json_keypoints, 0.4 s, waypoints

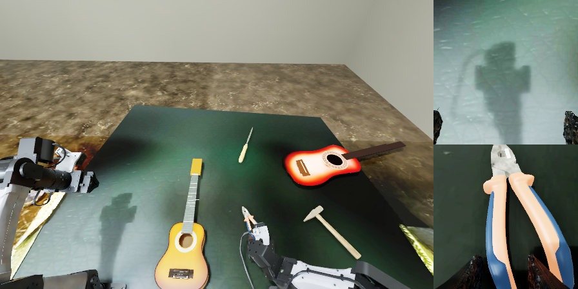R 205 -229 15, 78 15 -61, 20 -98 2, 36. L 272 401 301, 46 -1 -89, 0 -100 1, 94. Camera -77 -66 857, 70 1 -71, 2 -100 1
{"right": {"points": [111.8, -246.6, 88.3, 199.5, -201.5, 14.5, 210.9, -255.9, 15.7]}, "left": {"points": [216.8, 402.3, 408.1, 271.7, 344.5, 301.9, 271.4, 458.5, 300.8]}}

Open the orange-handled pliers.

{"right": {"points": [113.7, -245.2, 84.4, 202.0, -198.4, 12.5, 213.3, -252.1, 12.3]}}
